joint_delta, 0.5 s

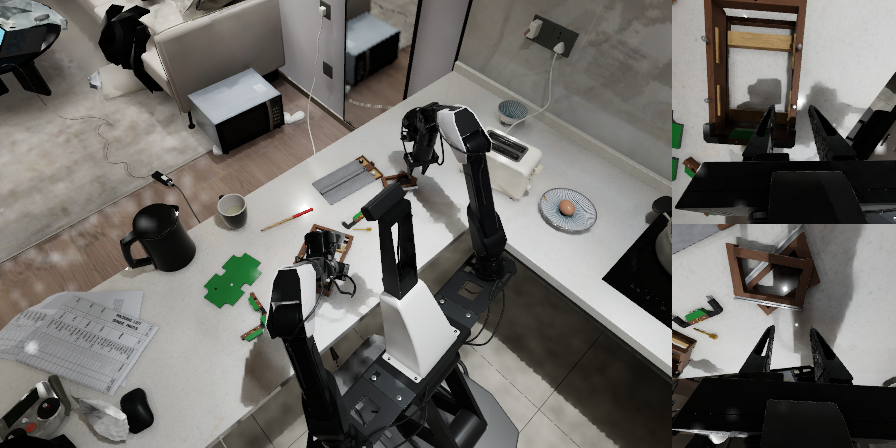R joints -20 102 -84 56 10 8, 320 -416 96, 1 6 -100, -46 -88 -6, 43. L joints -49 102 -60 6 6 20, 276 32 80, 25 -46 -85, -89 -46 -1, 41. Camera -158 469 1154, 41 -42 -81, -72 -69 0

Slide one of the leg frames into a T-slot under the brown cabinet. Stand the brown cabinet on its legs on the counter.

R485633305649502503499 L486579403544487524499
